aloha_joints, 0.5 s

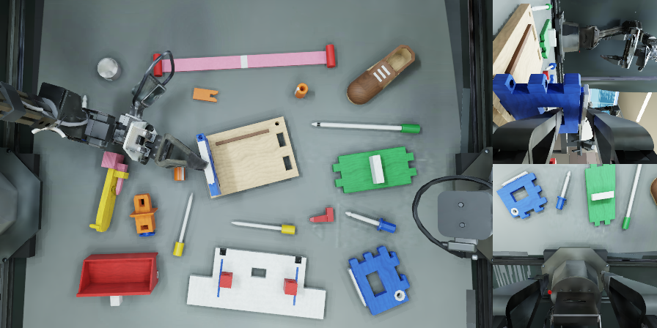R joints 0 -38 39 0 95 1, -1 -330 208, -1 -11 -99, 100 0 -1, 63. L joints 37 33 54 52 -90 -92, 66 72 84, -28 -96 2, 1 2 100, 23. Camera 24 -4 714, 7 0 -100, 0 -100 -1
[0.637, 0.583, 0.939, 0.913, -1.571, -1.613, 0.37, -0.007, -0.664, 0.672, 0.008, 1.650, 0.011, 1.00]

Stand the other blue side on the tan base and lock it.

[0.634, 0.579, 0.938, 0.921, -1.578, -1.617, 0.60, -0.007, -0.664, 0.672, 0.008, 1.650, 0.011, 1.00]
